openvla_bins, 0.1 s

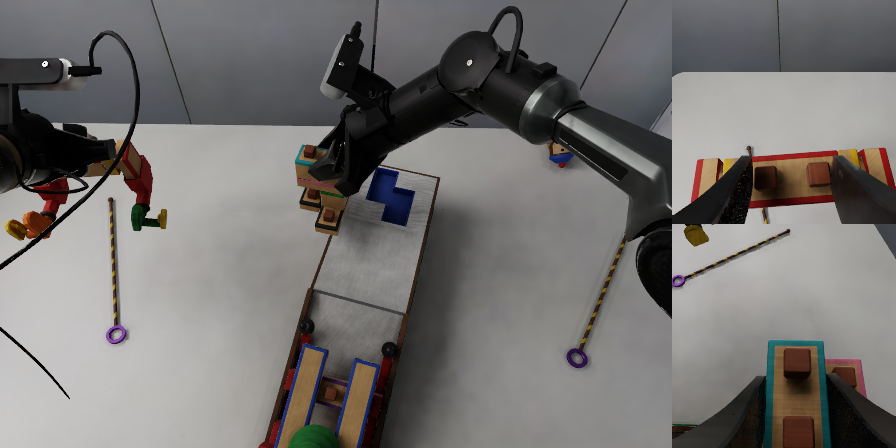R -16 -81 617, -68 27 68, 27 -77 58, 31. L -315 -92 572, -3 -26 96, 100 -7 1, 45. Camera 665, 0 -58 -81

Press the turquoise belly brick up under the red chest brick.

147 124 135 127 129 129 47 128 128 128 128 128 128 83
